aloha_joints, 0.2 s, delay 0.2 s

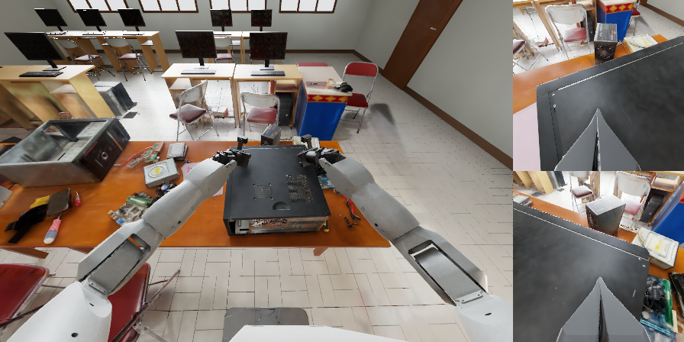R joints -33 -32 37 81 -41 -41 3, 769 -154 194, 70 37 -61, 47 -89 -1, 0. L joints 37 33 -47 -84 56 38 -14, 761 121 194, 73 -30 -61, -38 -92 0, 0. Torso joints -227. Base. Head 0 50. Camera 158 62 784, 65 0 -76, 1 -100 0
[0.646, 0.583, -0.821, -1.467, 0.974, 0.657, -0.242, 0.00, -0.577, -0.555, 0.651, 1.416, -0.719, -0.710, 0.056, 0.00, -0.227, 0.000, 0.000, 0.000, 0.000, 0.866]

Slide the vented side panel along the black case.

[0.632, 0.609, -0.840, -1.518, 1.006, 0.647, -0.275, 0.00, -0.557, -0.591, 0.668, 1.471, -0.770, -0.697, 0.006, 0.00, -0.227, 0.000, 0.000, 0.000, 0.000, 0.866]
